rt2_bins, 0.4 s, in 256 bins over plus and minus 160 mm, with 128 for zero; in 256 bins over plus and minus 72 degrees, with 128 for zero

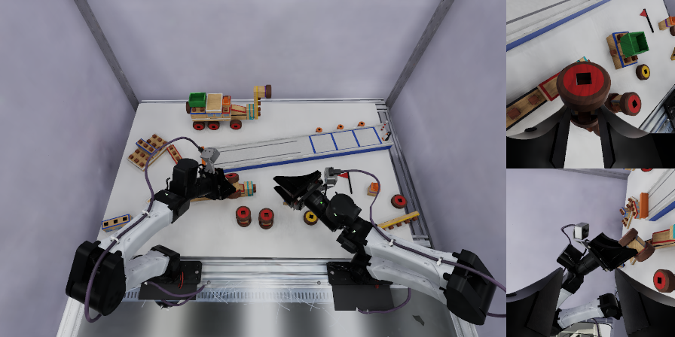R 202 -45 245, 75 66 1, 8 -7 -99, 65. L 251 115 128, 56 -66 -50, -46 -75 48, 31. Camera -173 15 960, 51 2 -86, 1 -100 -2

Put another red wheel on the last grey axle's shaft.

0 128 128 128 128 128 128 55 111 151 125 133 109 86 255
